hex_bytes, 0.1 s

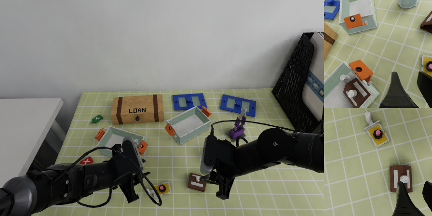R 103 490 204, -48 87 14, 28 0 96, 29. L -70 494 222, 55 71 43, 40 23 -89, 29. Camera 567, -2 74 67, 100 3 0

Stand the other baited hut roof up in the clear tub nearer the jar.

800800800800800800B317A984A7F777E83A7E9B37
